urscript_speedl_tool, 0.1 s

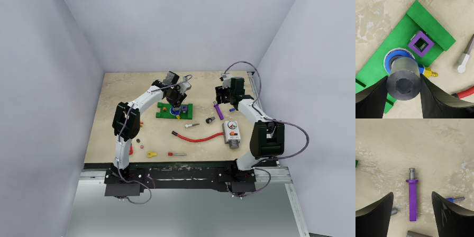R 257 824 597, -21 65 73, 96 -1 29, 56. L -12 860 577, 45 84 30, 58 -2 -81, 44. Camera 966, -1 88 48, 100 1 0

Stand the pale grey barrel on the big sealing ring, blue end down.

speedl(in_tool([0.000, 0.000, 0.000, 0.00, 0.00, 0.00]), a=5) # right
rq_move(94) # right
speedl(in_tool([0.000, 0.000, 0.000, -0.01, -0.03, 0.00]), a=5) # left
rq_move(167) # left
